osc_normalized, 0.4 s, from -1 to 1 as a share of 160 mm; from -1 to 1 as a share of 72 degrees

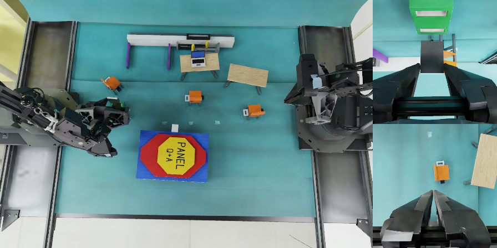R 12 -269 221, 1 48 -88, 100 -1 0, 0. L 43 243 86, 71 -3 -71, 4 100 0, 32. Camera -205 1 869, 22 0 -97, 2 -100 0

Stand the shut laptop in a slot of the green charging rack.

[0.000, 0.000, 0.000, 0.000, 0.000, 0.000, 1.00, -0.014, -0.008, -0.028, -0.007, 0.000, -0.001, 0.38]
